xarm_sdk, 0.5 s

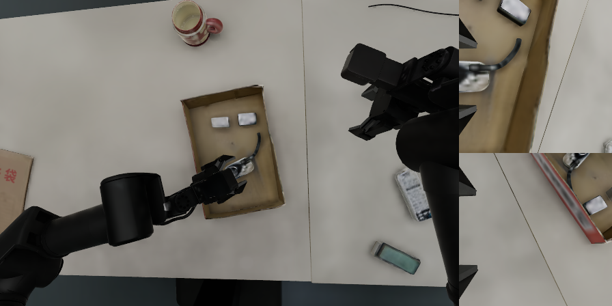R 507 -404 174, -10 23 -97, 91 -38 -18, 75. L 376 -126 74, 26 -55 -79, -90 -43 1, 62. Camera 447 -197 739, -3 13 -99, -2 -99 -13
right.set_servo_cartesian([507.1, -403.9, 174.5, -169.2, -10.0, 65.5])
right.set_gripper_position(599)
left.set_servo_cartesian([376.1, -126.2, 73.8, 179.6, -37.8, -64.4])
left.set_gripper_position(496)

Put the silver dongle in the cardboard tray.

right.set_gripper_position(600)
left.set_servo_cartesian([378.1, -126.3, 106.7, 179.7, -38.1, -64.4])
left.set_gripper_position(596)
